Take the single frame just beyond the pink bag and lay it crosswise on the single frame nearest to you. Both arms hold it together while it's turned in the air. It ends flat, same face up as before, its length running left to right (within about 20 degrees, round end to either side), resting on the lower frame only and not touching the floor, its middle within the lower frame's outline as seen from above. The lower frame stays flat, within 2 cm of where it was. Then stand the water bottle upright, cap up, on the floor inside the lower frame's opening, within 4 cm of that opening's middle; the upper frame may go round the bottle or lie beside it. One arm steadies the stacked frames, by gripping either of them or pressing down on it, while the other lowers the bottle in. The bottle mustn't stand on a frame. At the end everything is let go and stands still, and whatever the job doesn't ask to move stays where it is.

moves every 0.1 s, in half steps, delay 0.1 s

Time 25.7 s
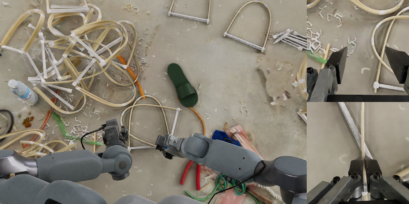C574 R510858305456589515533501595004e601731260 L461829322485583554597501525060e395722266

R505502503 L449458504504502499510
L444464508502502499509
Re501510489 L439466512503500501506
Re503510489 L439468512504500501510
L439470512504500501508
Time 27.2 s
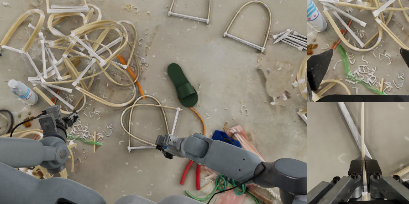C574 R510858306457589515532500595004e601733258 L413805332484576563597500525095e385666275

Re501508491 L425486514503500503500
Re501508491 L423488515
L424490512503498503500
L421490515506500504505
L425492516505500503505
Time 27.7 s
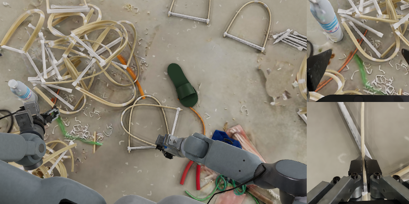C574 R511858306457589515533500595004e601733257 L396802336484574565597500524097e387658276

L421492515
L422494519505500503500
L427498515
L439500512503498503500
L453500509
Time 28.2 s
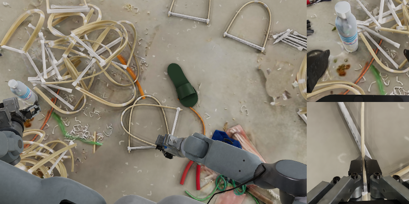C574 R511858306457589515532500595004e601733257 L378801340482571568597501525100e388656276

L472502505
L476502504
L478502503502500499500
L476500504
L480502502
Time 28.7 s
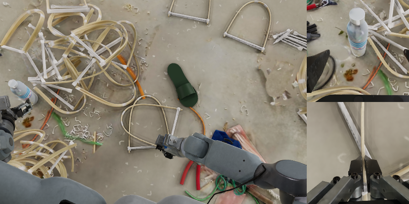C574 R511858306457589515532500595004e601733257 L372801341482570569597501525100e387657276

L484502503e494506487
L485502501e493506485
L484500503
L484500503503500501500
L492502501
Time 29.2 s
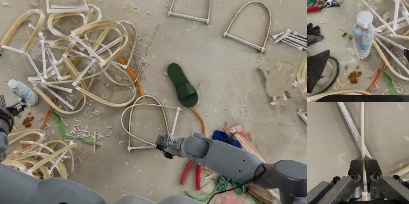C574 R511858306457589515532500595004e601733257 L368801343482570569597501525100e386658274

L499504496
hold
hold
L499522515
L495544531
L493554544
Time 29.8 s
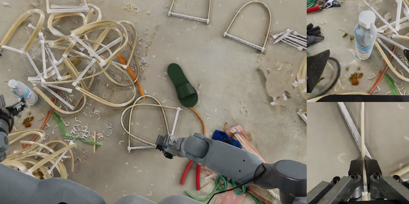C574 R511858306457589515532500595004e601733257 L368806345482570569597501525100e385663274

L489552550
L488546548
L486544549
L483546552
L484540547
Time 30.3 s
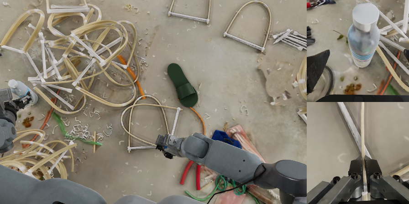C574 R511858306457589515532500595004e601733257 L367820356482570569597500524100e384679272

L482532542
L484530541
L489524531
L490514522
L494506513500498500460
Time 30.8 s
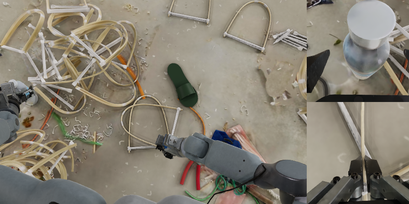C574 R511858306457589515532500595004e601733257 L364827364482570569597501525100e385691272

L499502504499500498460
L501500502499500498460
L498500501500500500460
L498500501500500500460
L498500501500500500460
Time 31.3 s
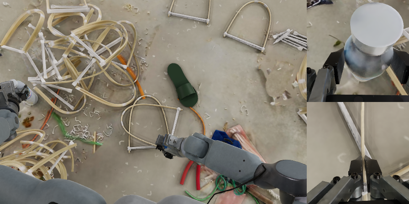C574 R511858306457589515532500595004e601733257 L364827365482570569597500525057e385692272

L498500501500500500460
L498500501500500500460
L498480501
L500460500
L499436503
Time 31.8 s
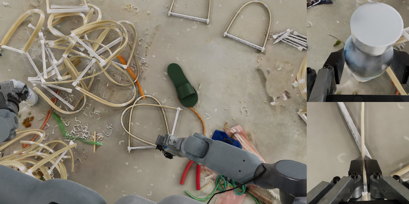C574 R511858306457589515532500595004e601733257 L363824364482570569597500525057e384688272

L503426501
L504434501
L504446501
L506474498
L504490499
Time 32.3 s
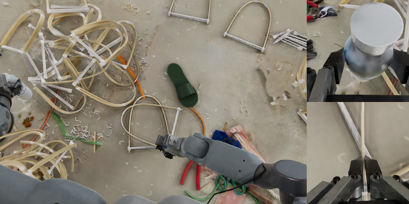C574 R511858306457589515532500595004e601733257 L363809365482570569597500525057e384675273

L504500499
hold
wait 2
L522478497502506499490
L546460491500514500490
L563462488500520500490
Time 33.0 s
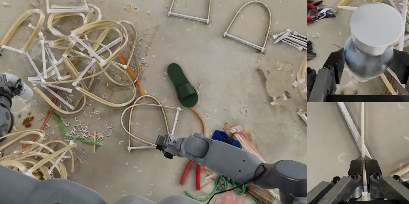C574 R511858306457589515532500595004e601733257 L367805364485570570598500521057e384671273

L571472485500522500490
L573478480497522499490
L545484489499514498490
L547492491500514500490
L562498484500520500490
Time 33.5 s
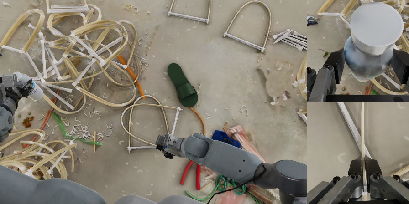C574 R511858306457589515532500595004e601733257 L381800361496570571600501505057e385662273

L577496483499524498490
L547496489500514500490
L546496491500514500490
L561498488500520500490
L575498486499522498490
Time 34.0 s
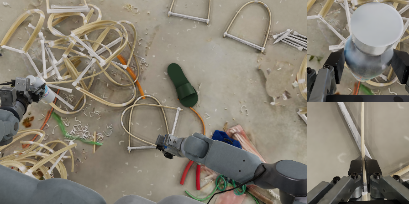C574 R511858306457589515532500595004e601733257 L396800358508570571599501488057e385661273

L549500490499514498490
L547498491500514500490
L561500488500520500490
L577500485501524497490
L547500491499514498490
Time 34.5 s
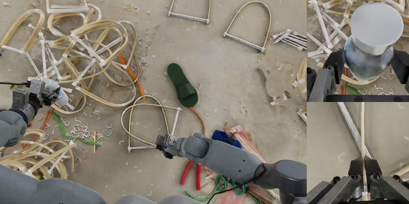C574 R511858306457589515532500595004e601733257 L411799356520570569596501471057e385661273

L549500488499514498490
L563500488500520500490
L577500483500522500490
L549500490499514498490
L549500490499514498490
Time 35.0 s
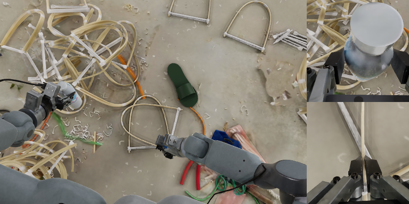C574 R511858306457589515532500595004e601733257 L425799353531570565590500457057e385662273

L561502488500520500490
L579500485499522498490
L549498490499514498490
L552498491501514497490
L563500488500520500490
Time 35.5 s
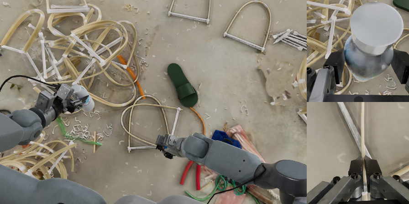C574 R511858306457589515532500595004e601733257 L438800350540570559583501444057e385664273

L579498485499524498490
L551494494501514497490
L550496492502514499490
L563500488500520500490
L580496486499522498490
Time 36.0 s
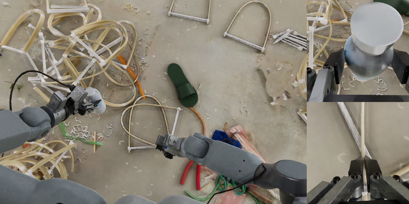C574 R511858306457589515532500595004e601733257 L453800346549570551572501430057e384668273

L551496494501514497490
L550496492501514497490
L563498488500520500490
L580494486501524497490
L553492493501514497490
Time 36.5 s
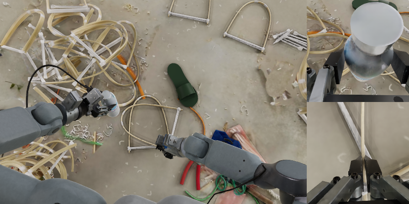C574 R511858306457589515532500595004e601733257 L468800343557570542559501419057e384675273

L548496493499514498490
L563498488500520500490
L578496489501522497490
L549494495501514497490
L549496495501514497490
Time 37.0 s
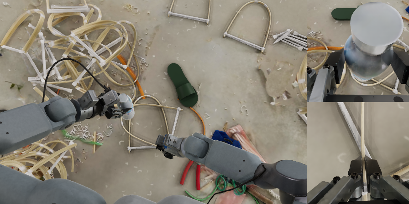C574 R511858306457589515532500595004e601733257 L482800340564570533546500411057e384685272

L560504491500520500490
L580502486499522498490e511578494
L546498498502512499490e506550494
L537516498501508497490
L542542493500514500490
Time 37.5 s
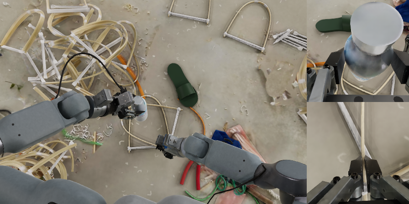C574 R511858306457589515532500595004e601733257 L494802338567570524533501406057e387699272

L555548488499516498490
L531556498500508500490
L513562502
L504558499500502500490
L506544500
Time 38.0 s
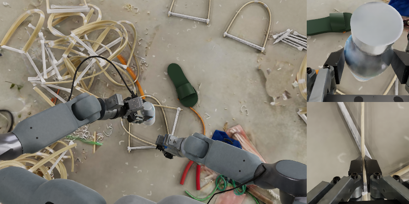C574 R511858306457589515532500595004e601733257 L502817336569570519526500403057e392713273

L503524501
L503520501
L503520501
L506522498
L504516499
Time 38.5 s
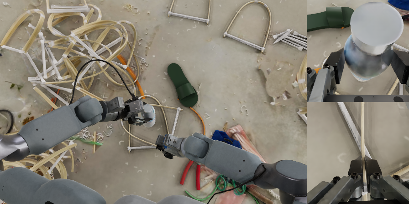C574 R511858306457589515532500595004e601733257 L502823336569570519526501403057e394717273

L504514501
L504514501
L504514499
L504512499
L504508499
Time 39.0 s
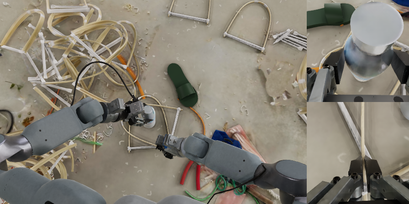C574 R511858306457589515532500595004e601733257 L502827336569570519526501403057e396720273

L504502501
L504500499
L504500499
hold
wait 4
R500500500500500500519 L502500499500500500532
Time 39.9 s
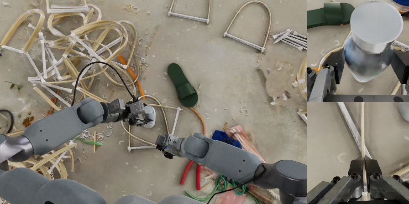C574 R511858306457589515532500595004e601733257 L502827337569570519525501403057e396720273

R500500500500500500519 L502500499500500500532
R498500501500500500515 L500500500500500500528
L498500501500500500510
hold
hold
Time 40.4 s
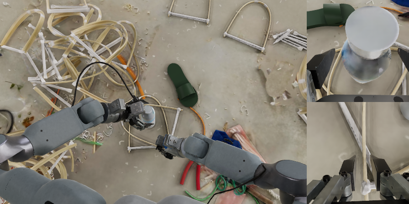C574 R511858305457589515532500595021e603733257 L503827336570569519525501403087e395719272

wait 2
R508480499 L482484497
R517460494 L466468492
R525436492 L452452488
R523424488 L450442483
R525418486 L446440482
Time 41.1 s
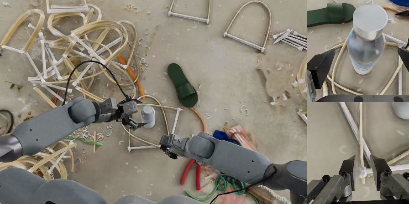C574 R517849304458590515533500594022e610728256 L493819335569570519526501403087e390709272

R524418484 L446440482
R519428487 L455450483
R513438489 L462458487
R503464491 L484478489
R498486492e507482508 L496494495
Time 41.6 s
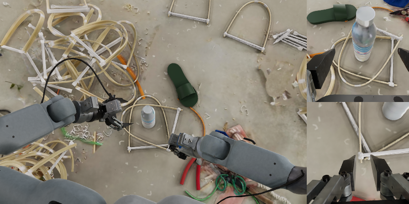C574 R523834303458589516533499594022e620719254 L482807332569570519525501403087e384691271

R496496493e501488510 L504498494
R497496497
R495496497
R494496496
R495496497
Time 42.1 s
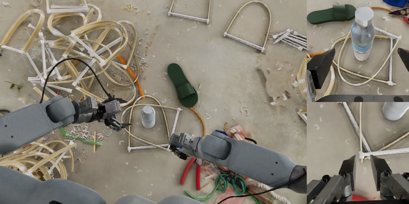C574 R523834302457589515533500594022e621718254 L483807332569569519525501403087e384690271

R497498499
hold
hold
hold
hold
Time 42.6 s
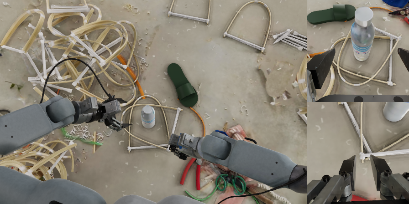C574 R522834302457589515532500595022e621717254 L483807331570569519525501403087e384690271

hold
hold
hold
hold
hold
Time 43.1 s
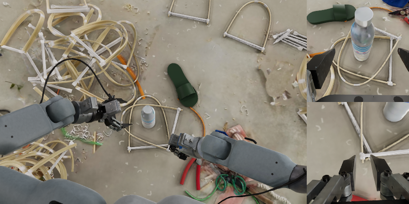C574 R522833302457589515532500595022e621717254 L483807331570569519525501403087e384690271

hold
hold
hold
hold
hold
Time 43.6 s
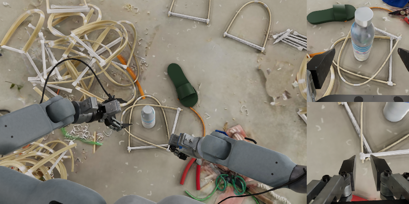C574 R522833302457589515532500595022e621717254 L483807331570569519525501403087e384690271

done
